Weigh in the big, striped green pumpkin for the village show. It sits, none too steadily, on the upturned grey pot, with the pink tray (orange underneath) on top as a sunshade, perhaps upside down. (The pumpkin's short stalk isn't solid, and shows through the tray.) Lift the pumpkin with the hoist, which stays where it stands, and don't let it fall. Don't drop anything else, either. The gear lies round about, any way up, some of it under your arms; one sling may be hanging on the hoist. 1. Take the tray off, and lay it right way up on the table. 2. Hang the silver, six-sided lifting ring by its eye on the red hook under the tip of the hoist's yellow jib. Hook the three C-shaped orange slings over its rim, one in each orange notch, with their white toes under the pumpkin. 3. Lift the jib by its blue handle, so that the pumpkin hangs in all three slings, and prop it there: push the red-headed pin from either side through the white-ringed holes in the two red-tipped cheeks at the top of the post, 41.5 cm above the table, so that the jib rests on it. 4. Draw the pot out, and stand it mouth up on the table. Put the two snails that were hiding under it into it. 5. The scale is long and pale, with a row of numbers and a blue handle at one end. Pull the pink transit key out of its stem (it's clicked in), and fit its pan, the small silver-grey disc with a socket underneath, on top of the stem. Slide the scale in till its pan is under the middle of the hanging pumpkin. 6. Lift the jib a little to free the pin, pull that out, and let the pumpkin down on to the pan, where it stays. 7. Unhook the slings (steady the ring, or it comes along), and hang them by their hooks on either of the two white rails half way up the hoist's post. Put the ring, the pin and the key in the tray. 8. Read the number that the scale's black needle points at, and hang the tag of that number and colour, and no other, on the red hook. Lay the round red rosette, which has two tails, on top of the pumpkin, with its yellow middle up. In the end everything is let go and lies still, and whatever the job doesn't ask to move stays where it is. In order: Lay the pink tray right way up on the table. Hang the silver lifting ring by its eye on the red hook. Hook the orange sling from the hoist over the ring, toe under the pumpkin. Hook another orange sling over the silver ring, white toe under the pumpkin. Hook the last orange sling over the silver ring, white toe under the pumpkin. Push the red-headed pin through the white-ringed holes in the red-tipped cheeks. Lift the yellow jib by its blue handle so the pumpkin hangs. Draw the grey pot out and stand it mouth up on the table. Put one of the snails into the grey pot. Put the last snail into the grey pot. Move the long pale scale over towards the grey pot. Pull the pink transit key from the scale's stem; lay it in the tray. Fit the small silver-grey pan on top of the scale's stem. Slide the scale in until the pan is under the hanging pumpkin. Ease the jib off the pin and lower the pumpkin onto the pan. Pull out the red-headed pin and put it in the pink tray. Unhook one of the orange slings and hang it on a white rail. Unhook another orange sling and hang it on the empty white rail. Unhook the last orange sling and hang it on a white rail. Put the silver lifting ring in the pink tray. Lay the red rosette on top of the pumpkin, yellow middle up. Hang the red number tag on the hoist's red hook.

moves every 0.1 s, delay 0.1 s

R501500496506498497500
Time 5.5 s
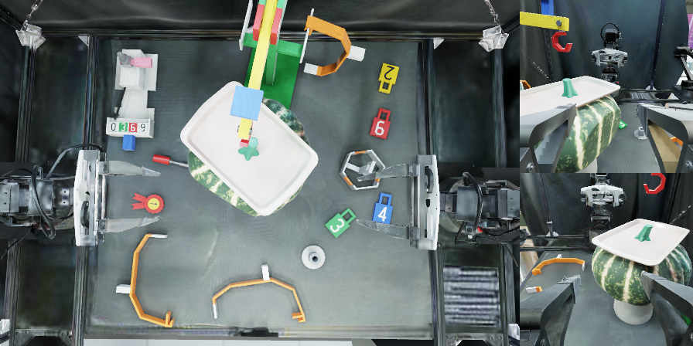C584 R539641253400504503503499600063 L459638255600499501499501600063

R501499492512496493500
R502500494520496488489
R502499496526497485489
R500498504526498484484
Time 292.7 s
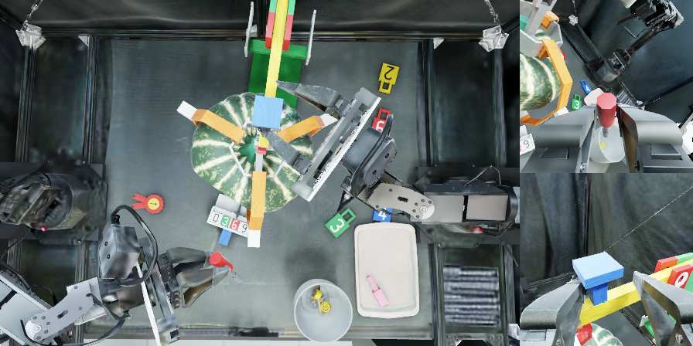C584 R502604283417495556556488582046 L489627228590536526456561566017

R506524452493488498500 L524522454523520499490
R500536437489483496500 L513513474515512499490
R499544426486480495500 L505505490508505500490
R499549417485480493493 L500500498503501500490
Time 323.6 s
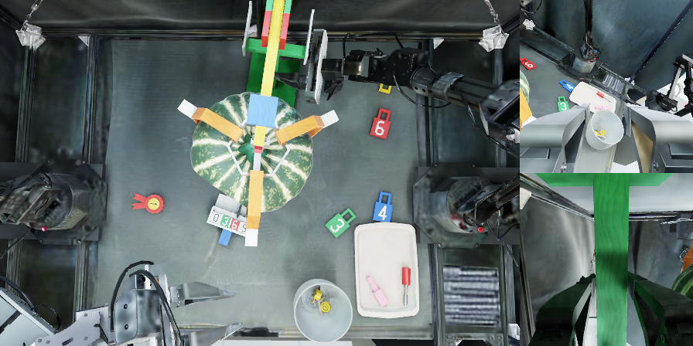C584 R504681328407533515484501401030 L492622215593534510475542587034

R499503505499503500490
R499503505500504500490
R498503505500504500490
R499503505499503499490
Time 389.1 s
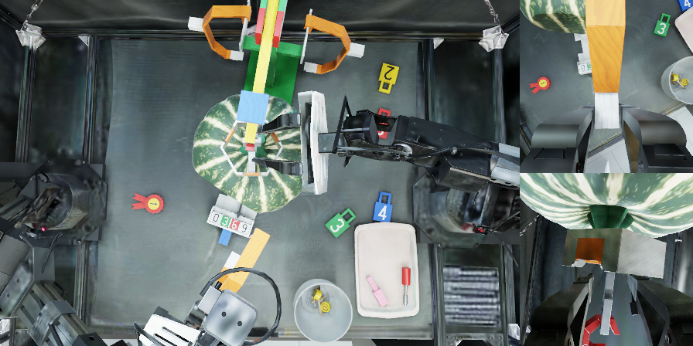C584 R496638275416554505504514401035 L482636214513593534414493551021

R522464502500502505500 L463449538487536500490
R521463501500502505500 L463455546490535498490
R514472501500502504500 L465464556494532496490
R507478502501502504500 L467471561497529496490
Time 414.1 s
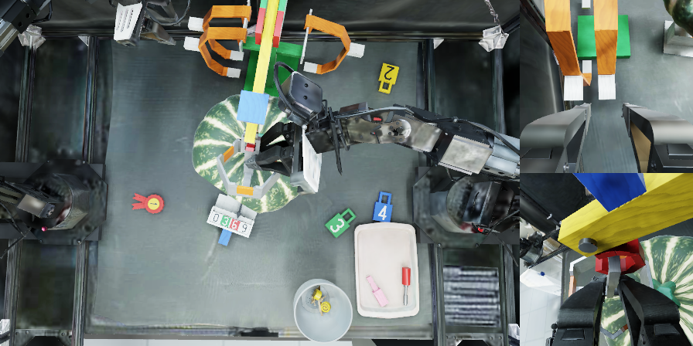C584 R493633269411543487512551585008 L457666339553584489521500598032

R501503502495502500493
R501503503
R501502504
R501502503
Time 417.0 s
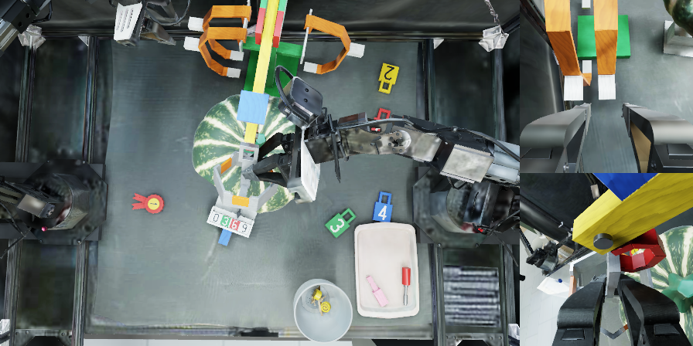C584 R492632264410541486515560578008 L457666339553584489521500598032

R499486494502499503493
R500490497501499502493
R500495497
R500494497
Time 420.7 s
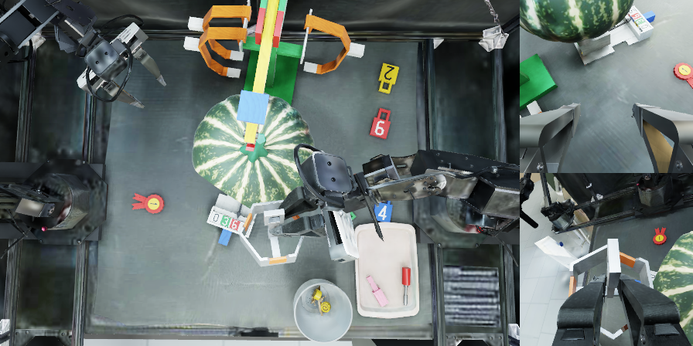C584 R505630240417544465483539591008 L444671304550571451575492566056

R551554472515464493493 L481547427478537496500
R551558478512463493493 L480546427478537498500
R552560482509462493493 L479544427478536500500
R553557482505461494493 L479541431481533503500
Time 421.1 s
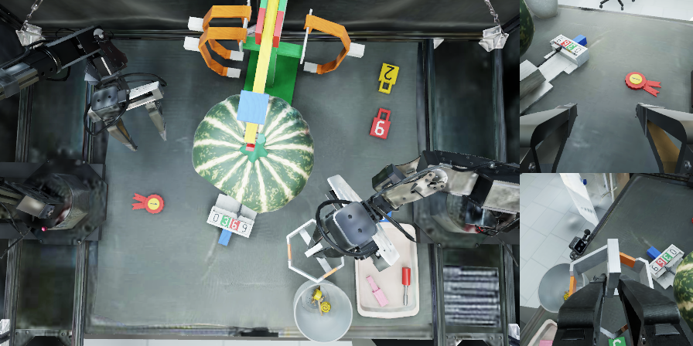C584 R522645230441557443442520579008 L439686281525555420596496527062

R554555482502460494493 L480538435484529505500
R555550483498460496493 L484533449489519505500
R555546483495460498493 L487529461493511505500
R555544484493460499493 L490518477495504504500
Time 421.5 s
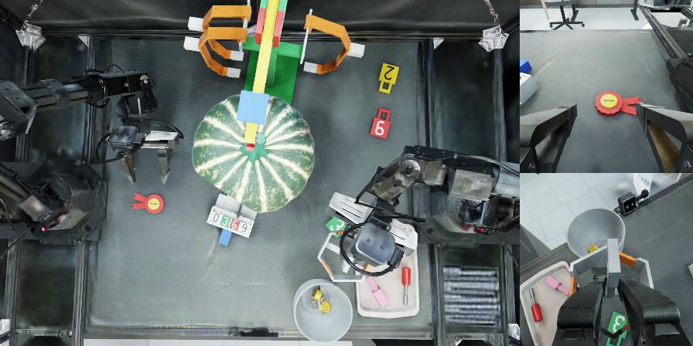C584 R538660225471561427413514547008 L435696263498543410600499498062

R556542485492460500493 L492509486496502503500
R559543487492460500493 L493503491496501502500
R561544489491460500493 L492502492496501503500
R562545493491462499493 L492502492496500503500
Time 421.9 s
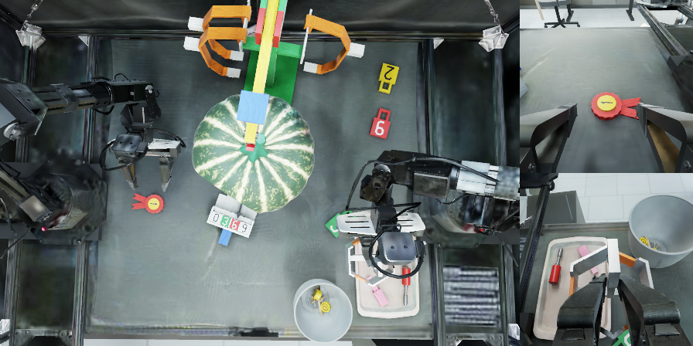C584 R558675220511556418401506491008 L434700259495543410600500495062

R561546498492464498493 L492502493496500503500
R550543500494474496493 L492502492496501503500
R539539501495482494493 L493502493496501503500
R525530500497491493493 L493502493496501503500
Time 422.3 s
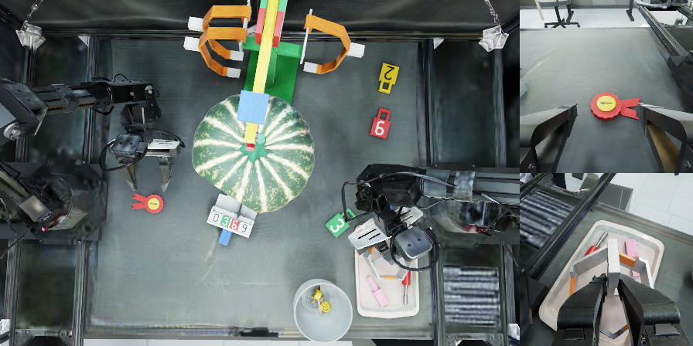C584 R573690219540552425412498452008 L434700259495543410600500495062

R517522499498497493493 L493502493496500503500
R514516498499499494493 L493502493497500502500
R514513498499500494493 L493502493497501502500
R513511498498500494493 L492501493496501503500
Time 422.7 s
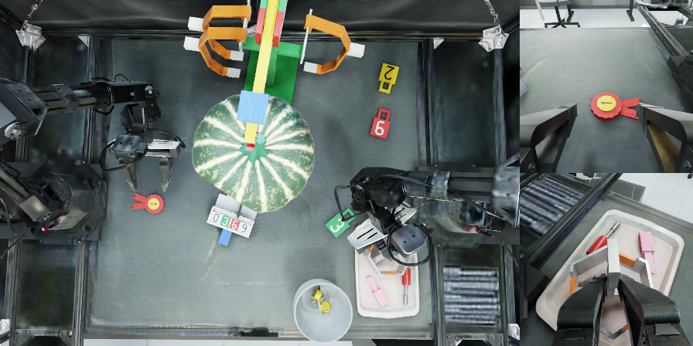C584 R575697220544552426415498448008 L434700259496543410600500495062

R513511497498500494493 L492501493496501503500
R513507497498500493516 L492501493496501503500
R513503498498500493516 L492501493496501502500
R513501498498500493512 L492501493496501502500
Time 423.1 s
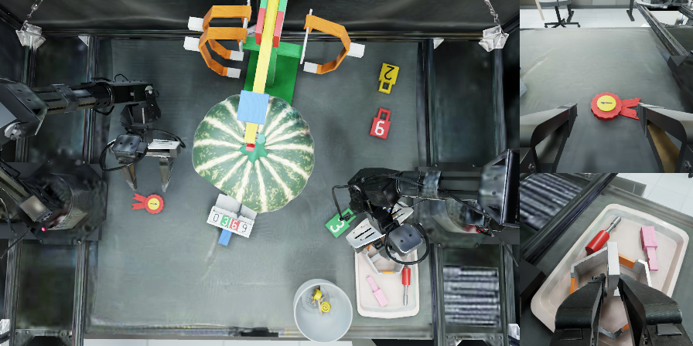C584 R575700220544551426415498448015 L434700259496543410600500495062

R513500498499500494500 L492501493496501503500
R513500498499500494500 L492501493496501503500
R513500498499500494500 L492501493496501503500
R513500498498500494500 L492501493496501503500
R508488503499500495500 L492502492496501503500
R503477509499501496500 L492502493497501503500
R499469513499501496500 L493501493497501503500
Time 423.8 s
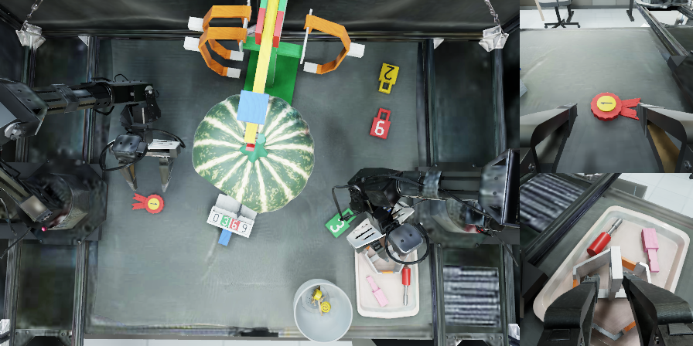C584 R576700220545551426415499447022 L434700259495543410600499495062

R498468515499501496500 L492501493496501503500
R502480510499500496500 L493501493497501503500
R505491504499500496500 L492501493496501503500
R507498501499500495500 L492501493496501503500
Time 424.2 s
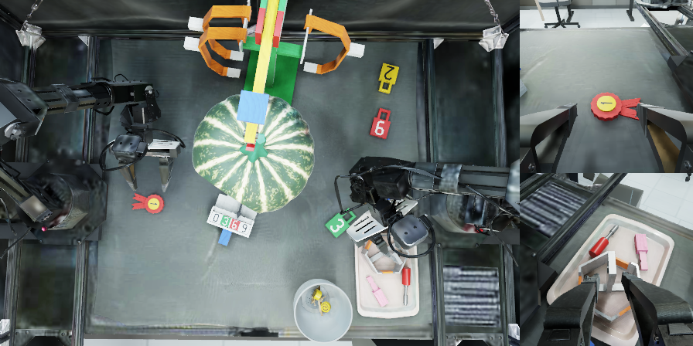C584 R573690224544551426415498448022 L434700259495543410600499495062

R507499500499500495500 L492501493496501503500
R507499500499501495500 L492502492496501503500
R507499500499501495500 L492501492496501503500
R507500500499501495500 L492501493496501503500
R507500500499501496500 L492502493497501503500
R507500500499501496500 L493501493497501503500
R507500500499501496500 L492501493496501503500
R507500500499500495500 L492501493496501503500
R507500500499500495500 L492502493496500503500
R507500500499501495500 L492502493496501503500
R507500499499501495500 L493501493497501503500
R508500500499501495500 L492501493496501503500
R508500500499501495500 L491509485496503503500
R508500500499501495500 L489516477496504504500
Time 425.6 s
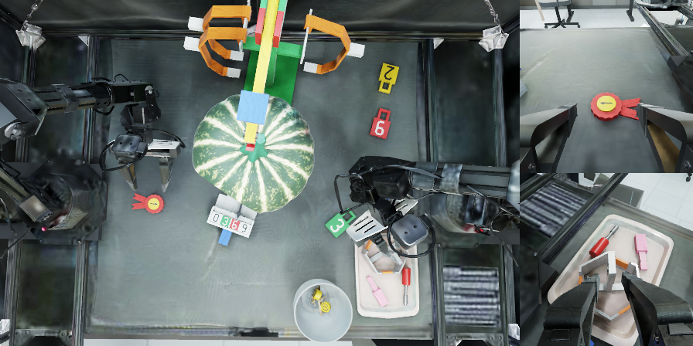C584 R573689224544551426415498448022 L434701259495543410600500495062

R507500499499501495500 L489514478496504504500
R508500500499500495500 L490513479496504503500
R507500499499501496500 L490514480496504503500
R508500500499501495500 L490513480497504503500
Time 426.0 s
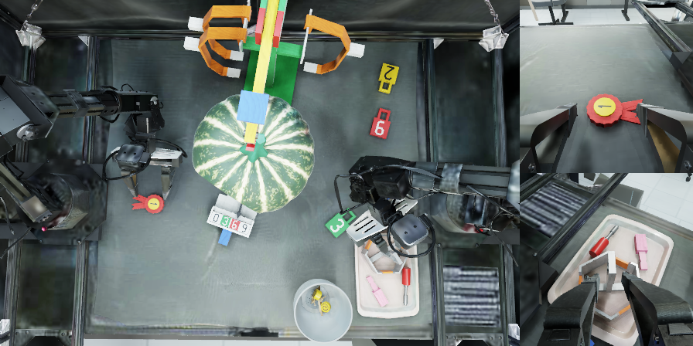C584 R573689224544551426415498448022 L434705255492542410600500491062

R508500500499500495500 L490511481497504503500
R508500500499501495500 L490509482496503503500
R507500499499501495500 L490508484496502503500
R508500500499500495500 L490506487496501503500
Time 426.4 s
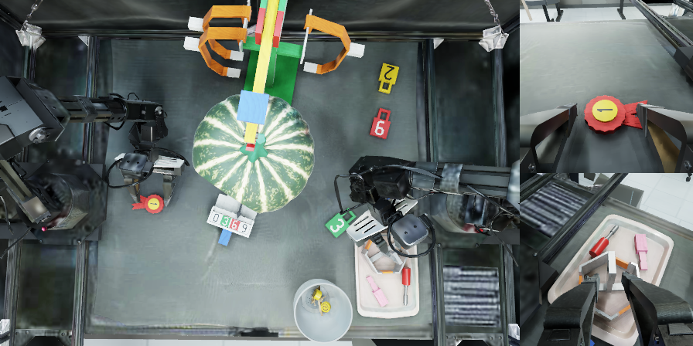C584 R573689225544551426415498448022 L433709251489543410599500488062

R508500500499500495500 L492503491497501503500
R508500499499501495500 L495502494498501502500
R507500499499501495500 L497502496499500501500
R508500499499501495500 L498502497499501501500
R508501500499501495500 L497502497
R507501499499501495500 L497501497
R508500499499501495500 L496501497
R508500500499500495500 L496502497
R508500499499501495500 L496502497
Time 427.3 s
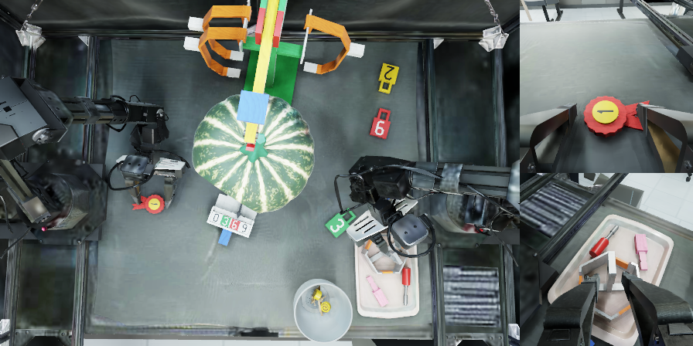C584 R573689225544551426415498448022 L434709250489542410599500488062

R507501499499501495500 L496502497
R507501499499501495500 L496502496
R508500500499500495500 L496502496
R508500500499500495500 L496502497
R507501499499501495500 L496502497
R507500499499501496500 L496502497
R507500499499501496500 L496502497
R508500500499501495500 L496502497
R508501500499500495500 L496502497
R508500500499500495500 L496501497
R508500500499500495500 L496501497
R508500499499501495500 L496501497
R507500499499501495500 L496501497
R507500500499501496500 L496501497
R507501499499501496500 L496501498
R508500499499501495500 L496501497
R508501500499500495500 L496501498
R508500499499501495500 L497501498
R508500499499501495500 L497501498
R507500499499500495500 L497501498
R508500499499500495500 L496501497
R508500499499501495500 L497501498
R508500499499500495500 L497501498
R508500499499500495500 L495503497
R508500499499500495500 L493504495
R508500499499500495500 L494504496499501501473
R508500499499501495500 L494504496499500501473
R508500499499500495500 L496504497500500501481
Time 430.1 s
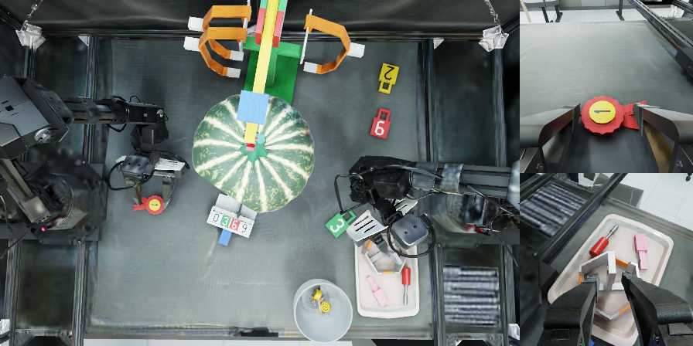C584 R573689225544551426415498448022 L433709250489541410599500488054

R508500499499500495500 L495504497500501501482
R508500499499500495500 L495504497500501501483
R508500499499500495500 L495504497
R508500499499500495500 L496492498
R508500499499500495500 L498479499501500500490
R508500499499501495500 L498470498501500499486
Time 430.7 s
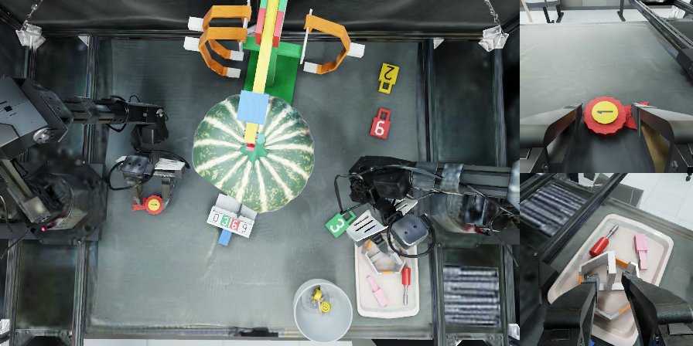C584 R573689225544551426415498448022 L433708250489542410599500488048

R507500500499501495500 L497465497500500499490
R508500500499500495500 L496476497499501500490
R508500499499500495500 L496488497498501501490
R508500499499501495500 L496495497
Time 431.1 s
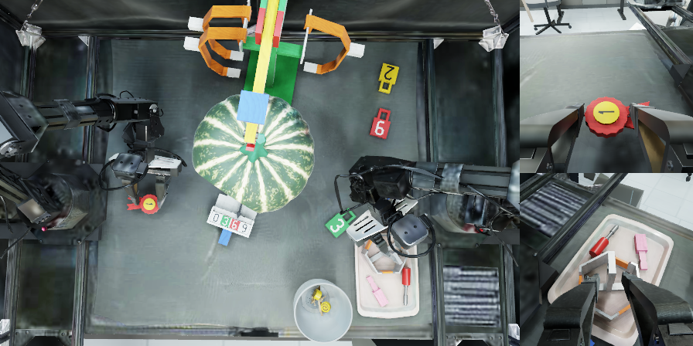C584 R573689225544551426415498448022 L434700250490543410599499488046

R508500499499501495500 L496496497
R508500499499501495500 L497497498
R508500499499501495500 L497497498
R508500499499501495500 L497497498
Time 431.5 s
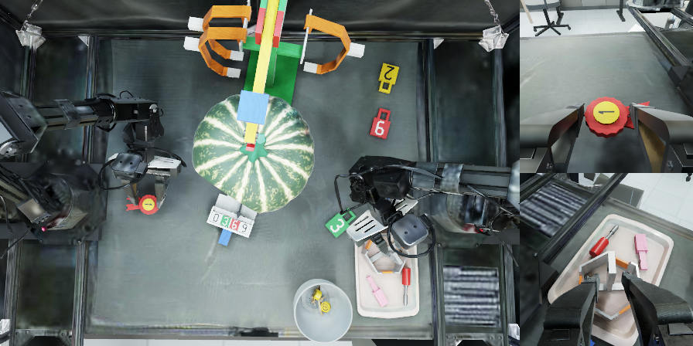C584 R573689225544551426415498448022 L433700250489543410599499488046

R507501499499500496500 L497497498
R507500499499500496500 L497497498
R507501499499500496500 L497497498
R507501499499500496500 L497497498
R507500499499500496500 L497497498
R507500499499500496500 L498498499
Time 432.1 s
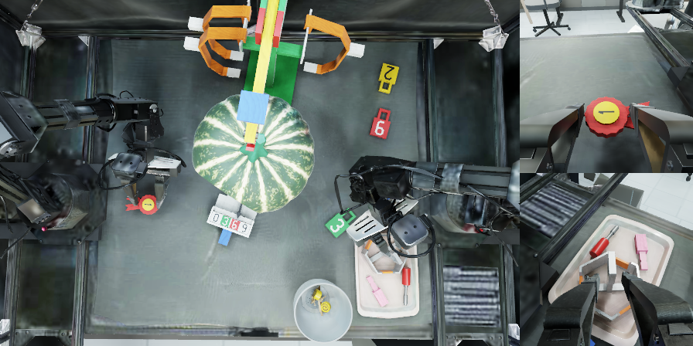C584 R573689225544551426415499448022 L433699250489542410599500488046

R507501500499500496500 L498498499
R507501500499500496500
R507501500499500496500
R507501500499500496500
R507501500499500496500
R507501500499500496500
R505501499499500497500
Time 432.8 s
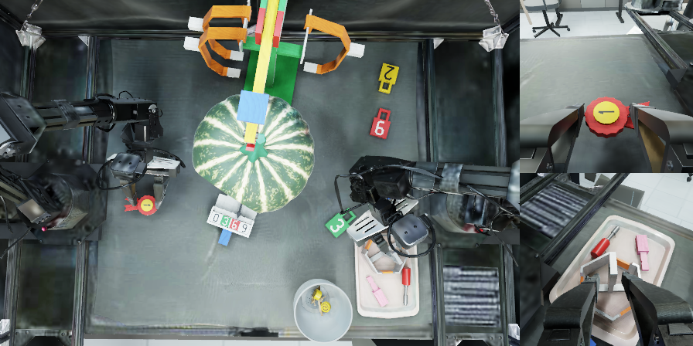C584 R573689225545550426415499448022 L433699249489542410599500487046

R504500499
R502500500
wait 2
R497502504505511495500 L502486500505494500490
R492503508511522491500 L504472500509488500490
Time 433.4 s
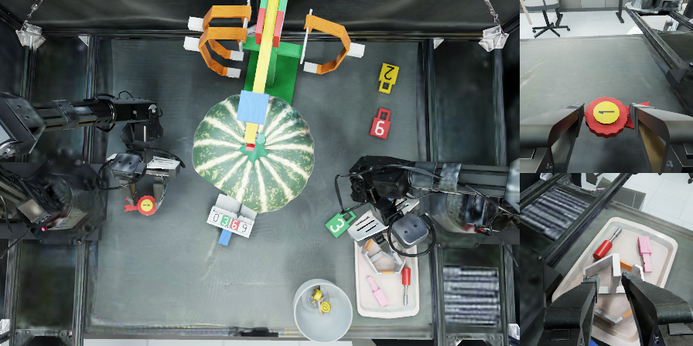C584 R574689225545549426414502449022 L433698249489542410599501488046

R489502513514531487506 L511455506514479499490
R490501515514535485506 L517445512517473499490
R492500517513537483506 L524436520517469496490
R493499518513537482500 L530431525517468494490
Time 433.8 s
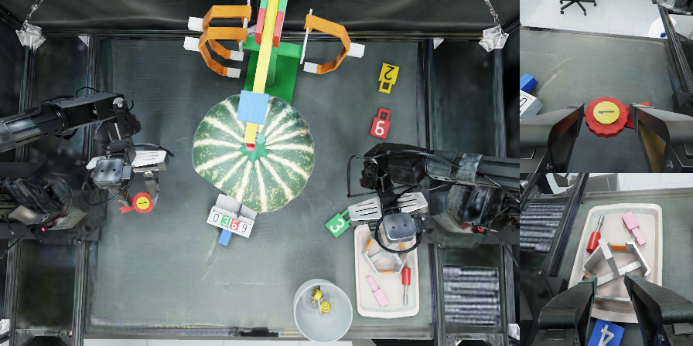C584 R571690229526555421404526486028 L436683251510558419599502514046

R494499518512537481506 L535428529514467492490
R494499518511537481505 L537427529511467491490
R495499519510537481507 L543428528506467489490
R495499520509537482505 L548430528502467488490
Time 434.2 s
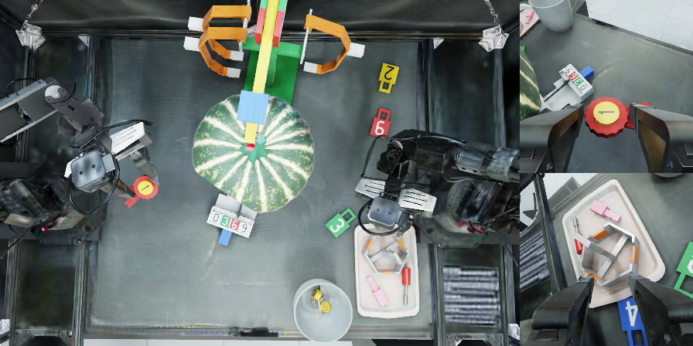C584 R570690236505563423420549534035 L447659259542569441585492551046

R496499521509538482507 L558438529497470488490
R497499522509537481505 L565445529493473487490
R497499523509537481508 L571460530490476489490
R498499525508537482506 L574472531488479490490
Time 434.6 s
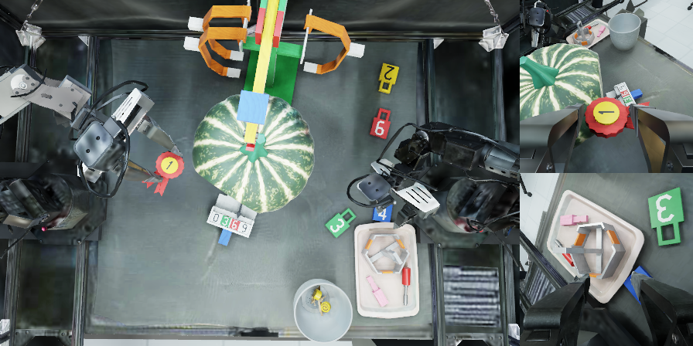C584 R569689243488572432461560570044 L465641268568561459559488579046

R496498528508538483508 L570486528489483492490
R495498531508538484506 L566494525490485494490
R494498534508538484509 L557501519492488495490
R494498536508539485506 L549505515494491496490
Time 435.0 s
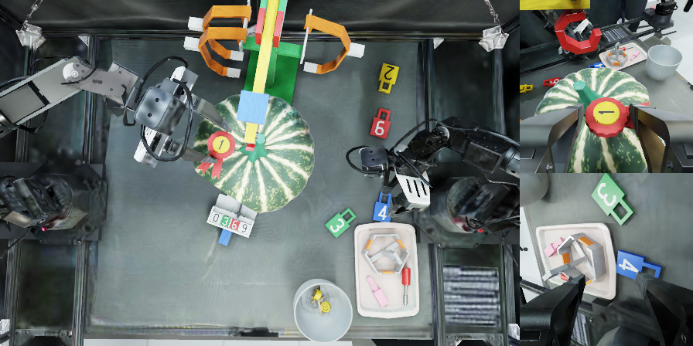C584 R569689251478582447514557581054 L487638276579552467541496591046

R494497539507539486506 L536512508496494497490
R495497542507539486500 L527518503498496499490
R496498545507539486500 L517512502
R496499546507539486500 L510506502
